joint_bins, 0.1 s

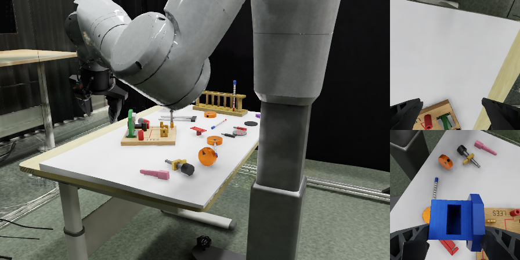R joints 30 -24 -52 -102 37 -13 65, 323 -228 258, -22 46 -86, 90 44 0, 48. L joints 69 -58 -57 -102 -144 -43 72, 437 98 147, 30 -30 -91, 95 20 25, 58. Camera -139 736 389, 41 -85 -32, -90 -43 0

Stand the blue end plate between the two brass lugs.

121 124 126 132 126 124 120 10 128 128 128 128 128 128 128 192
